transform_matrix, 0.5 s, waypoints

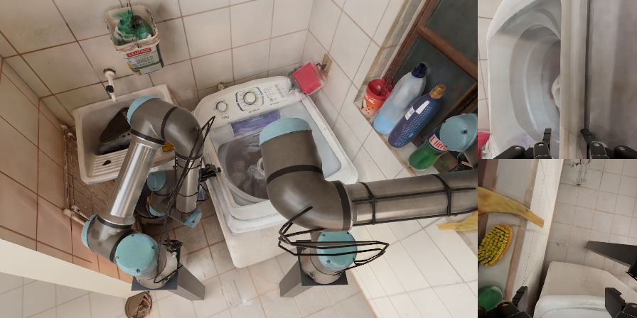R 152 -616 228, 0 0 -100, -51 86 0, 88. L 415 97 -141, 41 -70 -58, -13 58 -80, 36. Camera -189 -21 962, 52 1 -85, -2 -100 -2
right matrix: -0.863 -0.506 0.000 0.152 -0.506 0.863 -0.004 -0.616 0.002 -0.003 -1.000 0.228; gripper: 0.088
left matrix: -0.901 -0.133 0.413 0.415 -0.408 0.581 -0.704 0.097 -0.146 -0.803 -0.578 -0.141; gripper: 0.036

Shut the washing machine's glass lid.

right matrix: -0.863 -0.506 0.001 0.152 -0.506 0.863 -0.002 -0.616 0.000 -0.002 -1.000 0.228
left matrix: -0.901 -0.135 0.412 0.414 -0.409 0.580 -0.705 0.101 -0.144 -0.803 -0.578 -0.142
